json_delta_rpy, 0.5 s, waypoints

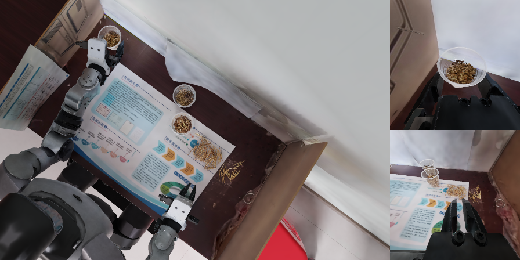R 218 -198 106, 85 14 -50, 16 -99 1, 10. L 410 237 49, 84 30 -45, 34 -94 1, 55. Camera 288 -172 1187, 5 5 -100, 61 -80 -1

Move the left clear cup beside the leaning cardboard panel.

{"right": {"position": {"x": -0.1, "y": -0.1, "z": -0.2}, "grip": 0.13}, "left": {"position": {"x": 5.2, "y": 13.0, "z": -13.0}, "rotation": {"roll": 0.8, "pitch": 0.0, "yaw": 1.0}, "grip": 0.55}}
